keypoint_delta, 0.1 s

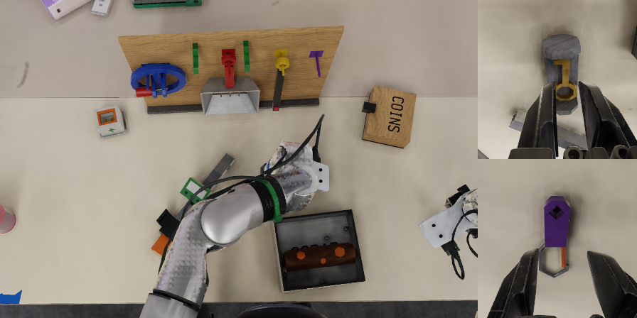R 399 915 171, 11 99 8, -49 -1 87, 39. L 56 918 226, -16 99 0, -4 0 -100, 18. Camera 959, 0 96 29, 100 0 0

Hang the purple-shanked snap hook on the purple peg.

R504523500505500493501501503 L497516499501499507500499498
